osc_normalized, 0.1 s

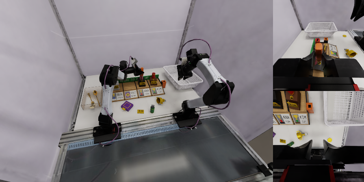R 210 -319 228, 56 0 -83, 1 -100 0, 44. L 426 -48 191, 9 -100 3, -100 -9 -2, 20. Camera -432 176 756, 72 -14 -68, -19 -98 0

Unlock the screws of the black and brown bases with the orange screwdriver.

[0.000, 0.000, 0.000, 0.000, 0.000, 0.000, 0.01, 0.007, 0.007, 0.001, -0.004, 0.005, 0.112, 1.00]
